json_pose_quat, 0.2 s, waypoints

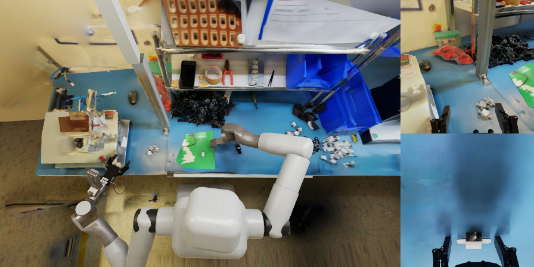R 397 -189 15, 3 -34 -94, 100 9 0, 69. L 258 432 199, 88 -38 -27, -39 -92 2, 70. Camera 72 30 1203, 32 1 -95, 3 -100 -1
{"right": {"position": [0.397, -0.189, 0.015], "rotation": [0.127, 0.666, 0.726, -0.115], "gripper": 0.069}, "left": {"position": [0.258, 0.432, 0.199], "rotation": [0.130, 0.781, -0.152, 0.592], "gripper": 0.070}}

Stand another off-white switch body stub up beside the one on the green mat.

{"right": {"gripper": 0.066}}
